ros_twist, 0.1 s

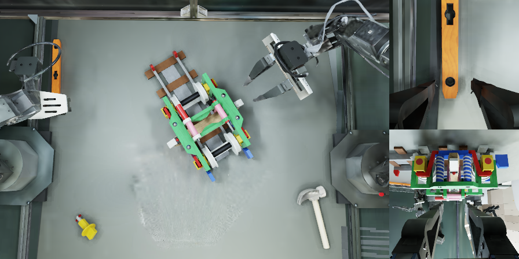R 172 -136 160, -45 74 -50, -85 -52 0, 35. L 162 371 23, 28 0 -96, 5 -100 1, 40. Camera -4 0 845, 13 -1 -99, 1 -100 1

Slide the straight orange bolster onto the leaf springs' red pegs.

right_twist: {linear: {x: 0.000, y: 0.000, z: 0.000}, angular: {x: 0.00, y: 0.00, z: 0.00}}
right_gripper: {position: 0.036}
left_twist: {linear: {x: -0.002, y: -0.001, z: 0.006}, angular: {x: 0.00, y: 0.00, z: 0.00}}
left_gripper: {position: 0.041}
